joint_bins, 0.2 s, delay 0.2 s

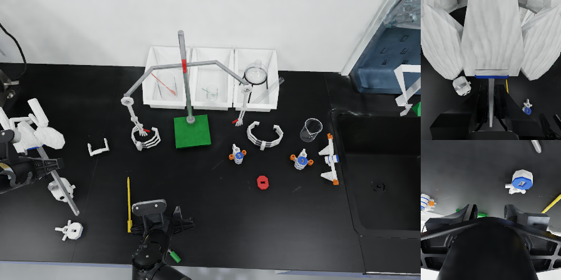R joints 64 130 -105 -46 61 74, 344 110 82, 69 -3 -72, -15 97 -19, 36. L joints 19 95 -90 -18 61 11, 410 380 239, 57 -9 -82, 15 -97 21, 5. Camera 170 -13 839, 47 2 -88, 4 -100 0

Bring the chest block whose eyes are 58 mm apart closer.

120 123 131 135 128 115 96 128 128 128 128 128 128 0
